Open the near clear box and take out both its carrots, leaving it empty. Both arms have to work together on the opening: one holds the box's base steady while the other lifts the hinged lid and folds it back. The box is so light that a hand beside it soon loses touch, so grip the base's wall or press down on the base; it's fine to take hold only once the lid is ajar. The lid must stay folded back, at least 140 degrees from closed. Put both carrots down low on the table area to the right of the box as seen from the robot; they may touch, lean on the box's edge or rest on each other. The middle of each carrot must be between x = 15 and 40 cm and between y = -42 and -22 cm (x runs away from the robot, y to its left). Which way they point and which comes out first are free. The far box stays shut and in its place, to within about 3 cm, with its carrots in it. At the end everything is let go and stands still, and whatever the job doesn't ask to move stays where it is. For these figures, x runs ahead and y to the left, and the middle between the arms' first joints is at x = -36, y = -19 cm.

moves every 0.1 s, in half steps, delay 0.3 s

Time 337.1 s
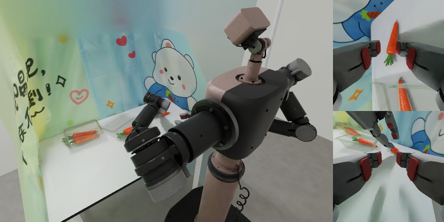C534 R519674479423536552551486585051e656633402 L481678511504569572539566435060e470620378

L436460429485484487505
L431476428482482484506
L425496428479478482508
L422508430480478484506
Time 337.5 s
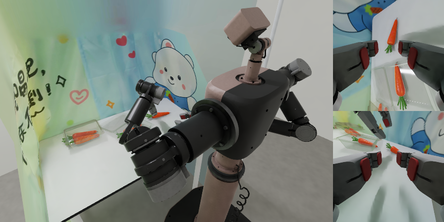C534 R519674479423536552551486585051e656633402 L471665495503576565550555433072e463617376

L424522434480478484500
L428528441479480482510
L439532451482482484500e471466492
L447530461485482487500
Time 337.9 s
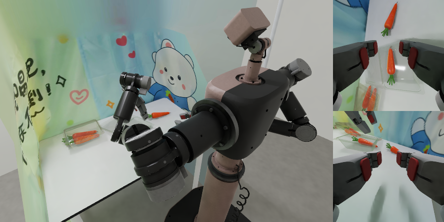C534 R519674479423536552551486585051e656633402 L458666482504584554564540435076e458611375

L458528471487486491508
L469522481490490492500
L483512490495496495500
L493500498
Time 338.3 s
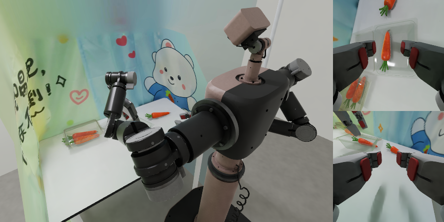C534 R519674479423536552551486585051e656633402 L445674471507590542577522440077e453604374

hold
hold
hold
hold
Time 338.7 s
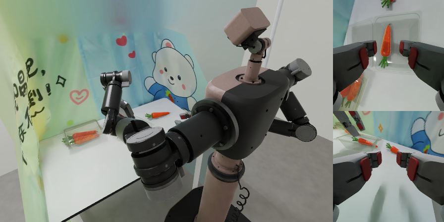C534 R519674479423536552551486585051e656633402 L442676470508591540579519441079e452601375

L500500500500500500508
hold
hold
L500500500500500500507
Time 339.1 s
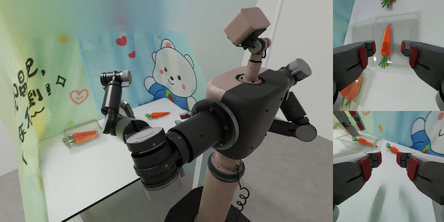C534 R519674479423536552551486585051e656633402 L442676470508591540579519441078e452601375

hold
hold
hold
hold
